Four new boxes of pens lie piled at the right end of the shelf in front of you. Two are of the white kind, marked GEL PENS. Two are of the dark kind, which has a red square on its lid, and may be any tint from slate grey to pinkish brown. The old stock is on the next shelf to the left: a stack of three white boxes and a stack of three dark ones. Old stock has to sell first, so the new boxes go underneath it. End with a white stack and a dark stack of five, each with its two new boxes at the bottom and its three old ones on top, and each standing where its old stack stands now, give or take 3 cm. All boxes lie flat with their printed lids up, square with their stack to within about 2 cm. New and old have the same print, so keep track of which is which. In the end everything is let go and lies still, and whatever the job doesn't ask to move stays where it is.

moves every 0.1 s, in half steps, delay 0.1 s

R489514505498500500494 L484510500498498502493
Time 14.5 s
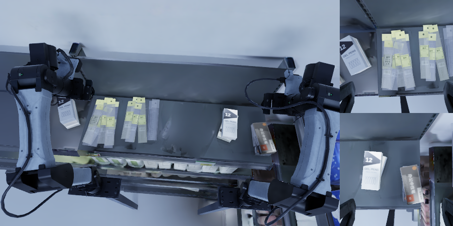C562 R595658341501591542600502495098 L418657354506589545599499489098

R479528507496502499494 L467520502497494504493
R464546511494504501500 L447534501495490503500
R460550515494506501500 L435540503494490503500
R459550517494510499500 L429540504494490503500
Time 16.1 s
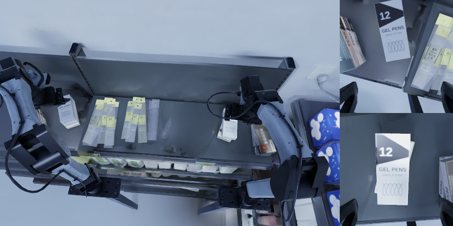C562 R573697347501598522599502487093 L380684353497597523597498523092

R492548513 L424532506490480501500
R498528514 L423534505490480501500
R501512510 L423536503490480499500
R499504506 L423538501490480499500
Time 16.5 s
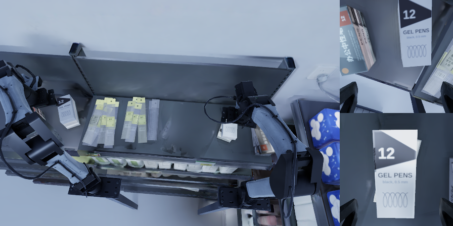C562 R571704349501597523599502485093 L369690354496599516595499532092

L423538499490480497500
R500504498 L425538502490480497500
R501504496 L429538500490482497500
R501504496 L450526497492486497500
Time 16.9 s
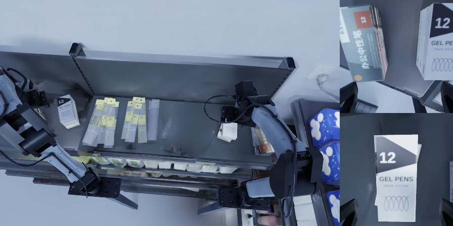C562 R571704350501597525599502485093 L356698354496599510591499541092

R501504496 L460522494494490497500
R501504496 L464516495494490497500
R501502496 L464516497494490497500
R501502496 L468520496494492497500
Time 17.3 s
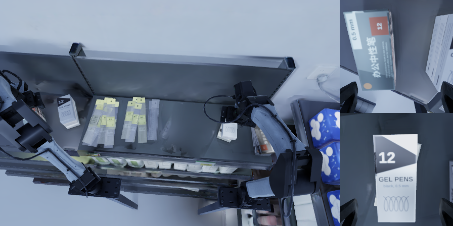C562 R571704350502597524599502484093 L351701355496600508590500545092

R501502496 L479518491495494495500
L483512492497494495500
L481510493496494497500
L481510493496494497500
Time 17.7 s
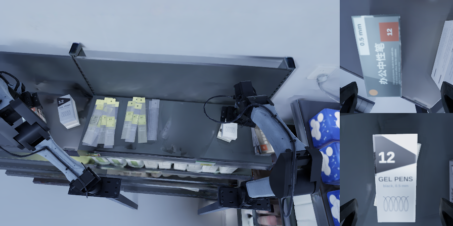C562 R571704349502597524599501484093 L347703355496600507588500547092

L481512493497494495500
L483512494497496495500
L487510492497496495500
L495506493497498495500
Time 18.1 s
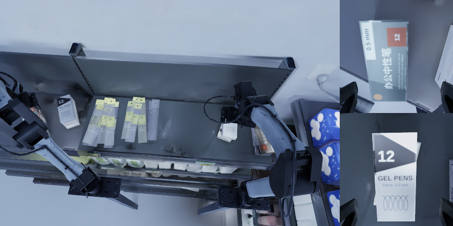C562 R571705349502597523599501484093 L344705355496600507588501548092

L497504494
L499504494
L499504492
L501506492497498495500
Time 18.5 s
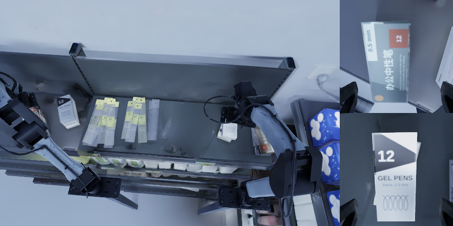C562 R571705349502597523599501484093 L344705355496600507588501548092

L499504492
L501502494
hold
hold
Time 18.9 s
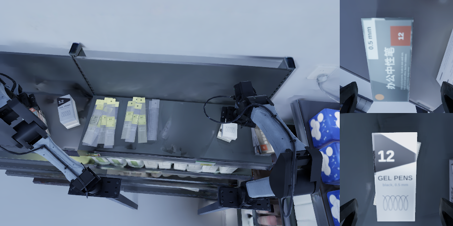C562 R571705349502597523599501484093 L344706354497600505587500549092

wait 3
L490516499
L482534496
L481562491
L484586488
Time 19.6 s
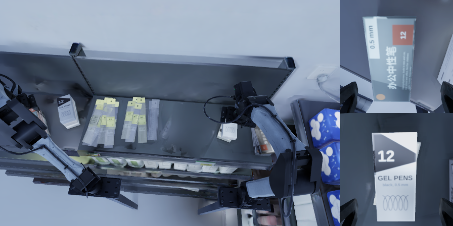C562 R571705349502597523599501484093 L343707353497600505587500550092

R499514504 L491600491
R499526508 L490598501
R498546514 L489594507
R497556524 L489590509505502505500
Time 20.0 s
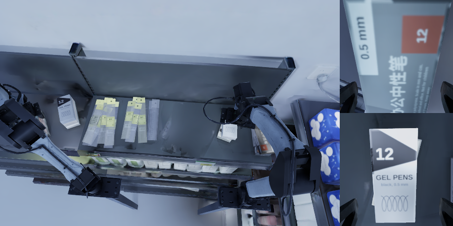C562 R571707348503598521599501484093 L342721351500600503587499550092

R496558528 L493578505503502505500
R496556530508500501500 L498566502
R496542530510500501500 L498542502
R496532528510500501500 L498524502
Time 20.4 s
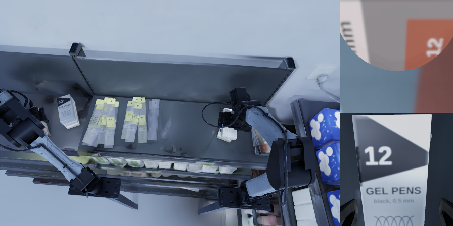C562 R571718349503598518599500484093 L342732351499600503587499550092

R496514526510500501500 L498514502
R497502522510500501500 L500512500
R498496518508500501500 L505512497
R498496512506500501500 L507512495
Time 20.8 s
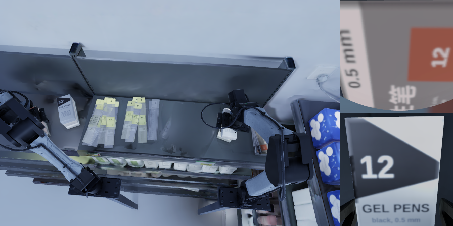C562 R571721351503598521599500484093 L341733351497600505587500550092

R499498510 L507512495
R499498508 L505506497
R499498508504500501460 L500502500500500500460
R499498504504500501460 L500502500500500500460
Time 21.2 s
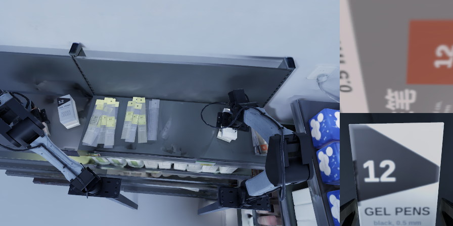C562 R571721351503598522599501484084 L342734351498600505587500549083

R500498502502500500465 L502502498500500500467
R500498502502500500481 L504502499500500498476
R500498502502500500483 L504502499500500498476
R500498502502500500483 L504502499500500498476
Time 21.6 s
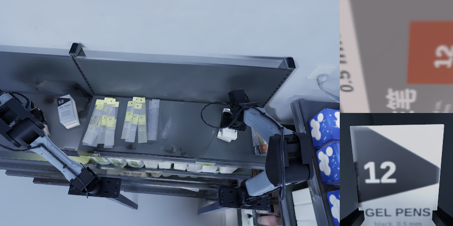C562 R571721351503597522599501484058 L341734351497600505587500549066

R500498502502500500483
R500484502 L504486501
R500468502 L502472498
R500446502 L502448500
R500424502 L500426502
R499416508 L497416504
R499420508 L491410509505500505490
R500446500 L486420514509500509490
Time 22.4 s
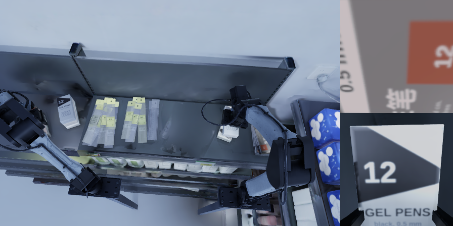C562 R571714352503597523599501484058 L343731349502600501587498549066

R501464496 L486428514509500509490
R500472498 L484432514511500512490
R500472502 L481432518511500512490
R499472506 L479434519512500514490
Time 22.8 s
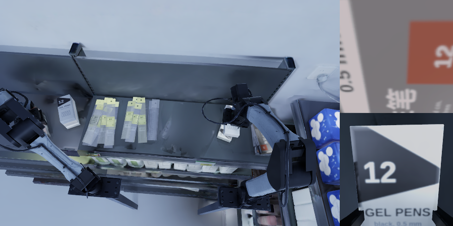C562 R571712351503598521599501484058 L344730349503600500587497549066

R499470508 L477434519512500514490
R499474510 L479438519512500514490
R499482506 L484452514509500511490
R500494500 L493474507505500505490
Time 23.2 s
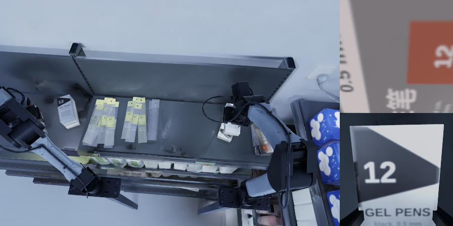C562 R571709352503597523599501484058 L342724351499600504587499549066

R500500498
L504512499
L502512498
L500512500
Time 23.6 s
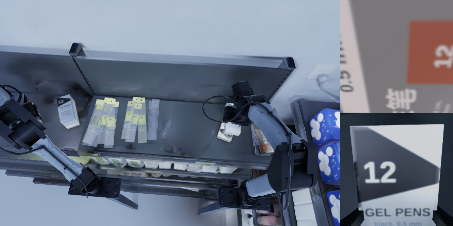C562 R571709352503597523599501484058 L342720351497600506587500549066

L500512500
L500512500
L500512500
L500512498
L500512498
L502510498
L500508498
L500504498
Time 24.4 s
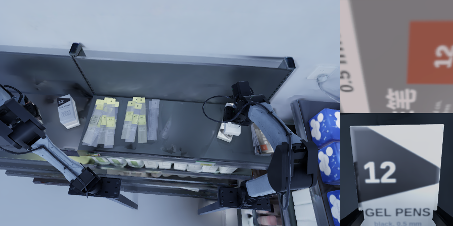C562 R571709352503597523599501484058 L342721351498600505587499549066

hold
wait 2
R480504497 L480500497
R460506494 L463500493
R435510489500498500490 L439500489
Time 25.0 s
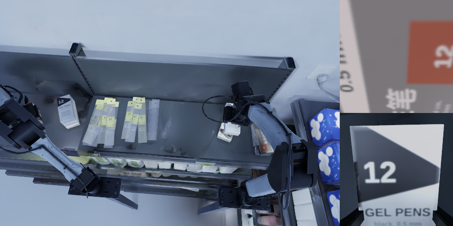C562 R570708352502597523599501485058 L341722351499600505587499549066

R425514486 L425498486
R423516485498502500490 L421498485
R425520486 L425498486
R427522486498506498490 L431504484
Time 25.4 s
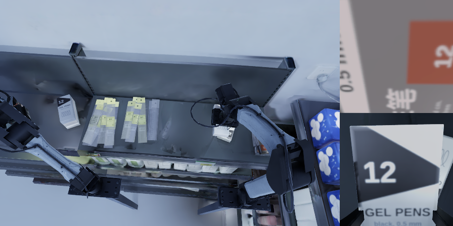C562 R556709349500597523600503491058 L327723349497600506586500551066

R427520488499506496490 L435508485
R427518490501506496490 L446524484
R426518492501508496490 L454536485
R427520488501508496490 L477548489497502495490
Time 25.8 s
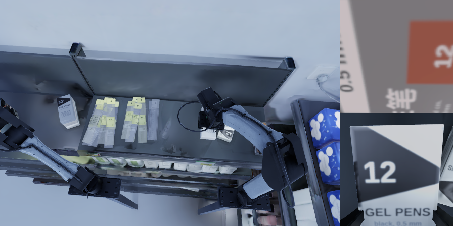C562 R542711347499597523600503493058 L314725347496600506586501551066

R427520488501506496490 L495552495
R429520488501506496490 L504542501
R429520490501506496490 L503536505
R429522488501506494490 L499526506
